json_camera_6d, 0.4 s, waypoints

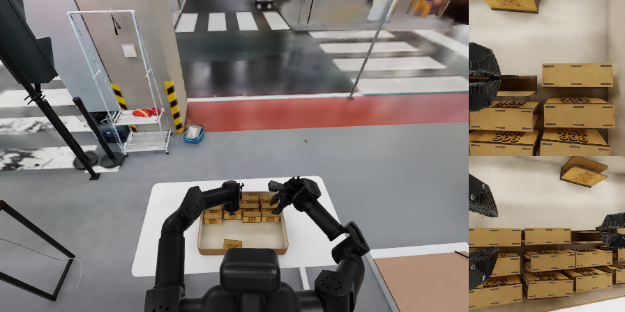R 210 296 1225, -40 63 66, 1 -72 69, 43. L -11 329 1258, 1 68 73, 0 -73 68, 3. Camera 1249, -1 -69 -72
{"right": {"position": [0.210, 0.296, 1.225], "rotation": [-0.916, -0.282, -0.287, 0.007, -0.724, 0.690], "gripper": 0.043}, "left": {"position": [-0.011, 0.329, 1.258], "rotation": [-1.000, 0.006, 0.006, 0.000, -0.729, 0.685], "gripper": 0.003}}

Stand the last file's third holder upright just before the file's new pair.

{"right": {"position": [0.210, 0.296, 1.225], "rotation": [-0.916, -0.280, -0.287, 0.006, -0.725, 0.689], "gripper": 0.043}, "left": {"position": [-0.011, 0.351, 1.279], "rotation": [-1.000, 0.006, 0.005, -0.001, -0.726, 0.688], "gripper": 0.016}}
